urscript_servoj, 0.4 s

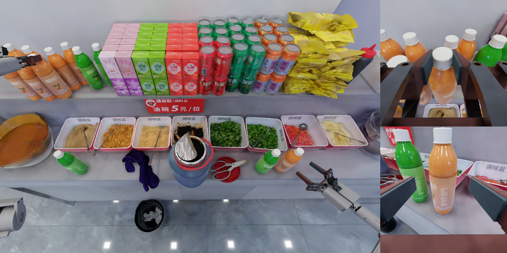R joints 113 -69 -50 -80 71 82 -65, 657 -534 144, 83 49 -26, 51 -86 -1, 78. L joints -163 -73 103 -59 -20 65 -3, 970 561 478, 90 0 -44, 1 -100 1, 28. Torso joints 514. Base. Camera 395 -40 882, 54 1 -84, 0 -100 -1
servoj([1.9687, -1.1963, -0.8683, -1.4002, 1.2354, 1.4366, -1.1362]) # right
rq_move(1) # right
servoj([-2.8410, -1.2703, 1.7992, -1.0230, -0.3546, 1.1358, -0.0506]) # left
rq_move(164) # left
set_torso([0.514])
set_base([0.000, 0.000, 0.0000])

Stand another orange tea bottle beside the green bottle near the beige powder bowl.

servoj([1.9662, -1.1948, -0.8669, -1.4034, 1.2367, 1.4383, -1.1335]) # right
rq_move(0) # right
servoj([-2.8439, -1.2703, 1.8003, -1.0254, -0.3538, 1.1405, -0.0530]) # left
rq_move(255) # left
set_base([0.000, 0.000, -0.0003])
